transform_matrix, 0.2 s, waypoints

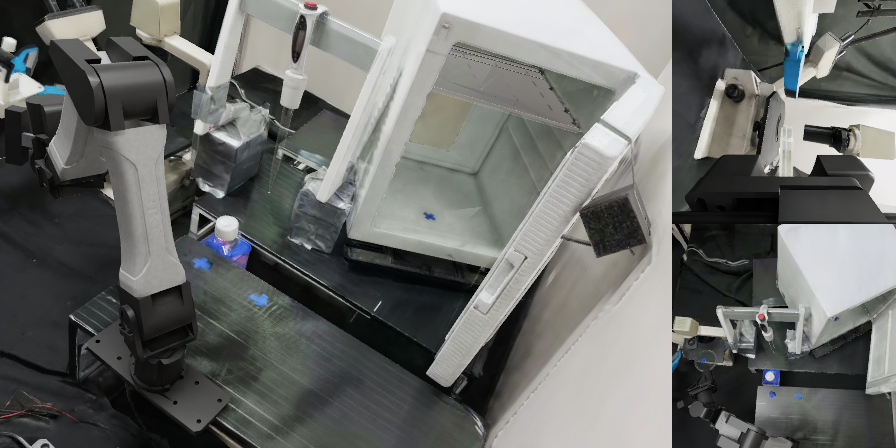R 273 372 83, 85 48 -23, 17 15 97, 18. Camera -374 -297 685, 75 26 -60, 51 -82 27
matrix: -0.502 0.171 0.848 0.273 0.863 0.154 0.480 0.372 -0.048 0.973 -0.225 0.083; gripper: 0.018

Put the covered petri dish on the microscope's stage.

matrix: -0.448 0.177 0.876 0.296 0.894 0.115 0.434 0.376 -0.024 0.977 -0.210 0.081; gripper: 0.013
